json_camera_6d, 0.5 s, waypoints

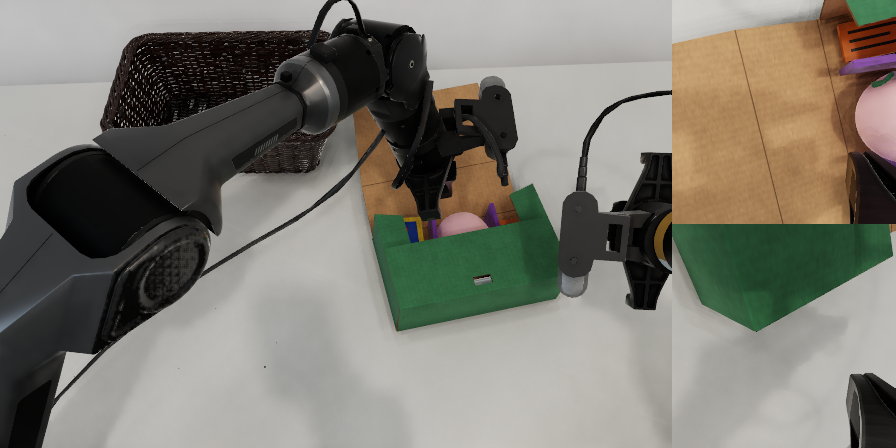R 293 -3 595, 7 -13 99, 3 -99 -14, 0. L 122 -41 653, 37 44 82, -2 88 -47, 0. Camera 625, -5 -50 -86
{"right": {"position": [0.293, -0.003, 0.595], "rotation": [-0.997, -0.042, 0.070, 0.032, -0.990, -0.137], "gripper": 0.000}, "left": {"position": [0.122, -0.041, 0.653], "rotation": [0.928, -0.157, -0.337, -0.020, 0.884, -0.467], "gripper": 0.000}}

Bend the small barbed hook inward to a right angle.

{"right": {"position": [0.293, -0.008, 0.589], "rotation": [-0.997, -0.043, 0.067, 0.032, -0.986, -0.162], "gripper": 0.000}, "left": {"position": [0.130, -0.029, 0.663], "rotation": [0.934, -0.148, -0.326, -0.026, 0.880, -0.475], "gripper": 0.000}}
